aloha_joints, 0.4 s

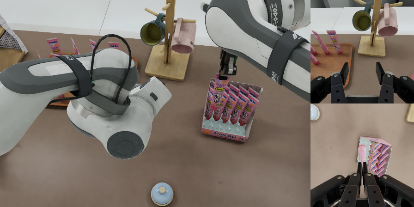R joints 64 5 -35 -94 2 98 -60, 499 -113 292, -1 -1 -100, 100 1 -1, 5. L joints -24 -7 -20 -135 93 147 -118, 529 103 202, 87 4 -49, 3 -100 -2, 57. Camera 2 2 851, 57 7 -82, 12 -99 -1
[-0.419, -0.126, -0.355, -2.356, 1.622, 2.565, -2.051, 0.65, 1.115, 0.092, -0.605, -1.638, 0.027, 1.717, -1.039, 0.06]

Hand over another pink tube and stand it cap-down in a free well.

[-0.389, 0.014, -0.328, -2.263, 1.676, 2.515, -2.122, 0.66, 1.117, -0.007, -0.618, -1.781, -0.034, 1.789, -0.841, 0.00]
